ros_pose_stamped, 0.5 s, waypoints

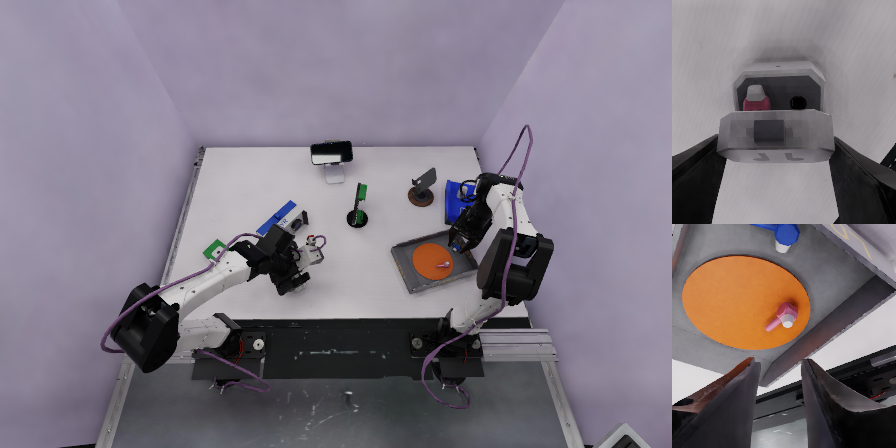R 263 -361 109, -1 0 -100, -64 -77 1, 29. L 183 144 60, 21 -39 -90, -92 -40 -4, 68. Camera -173 11 951, 52 -1 -85, -1 -100 0
right_pose: {position: {x: 0.2630, y: -0.3611, z: 0.1091}, orientation: {x: 0.941, y: -0.339, z: -0.007, w: 0.001}}
right_gripper: {position: 0.0287}
left_pose: {position: {x: 0.1827, y: 0.1442, z: 0.0603}, orientation: {x: 0.810, y: -0.539, z: 0.202, w: 0.108}}
left_gripper: {position: 0.0675}

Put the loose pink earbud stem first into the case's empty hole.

right_pose: {position: {x: 0.2629, y: -0.3611, z: 0.1090}, orientation: {x: 0.941, y: -0.339, z: -0.007, w: 0.001}}
right_gripper: {position: 0.0294}
left_pose: {position: {x: 0.1865, y: 0.1424, z: 0.0675}, orientation: {x: 0.729, y: -0.503, z: 0.407, w: 0.223}}
left_gripper: {position: 0.0272}
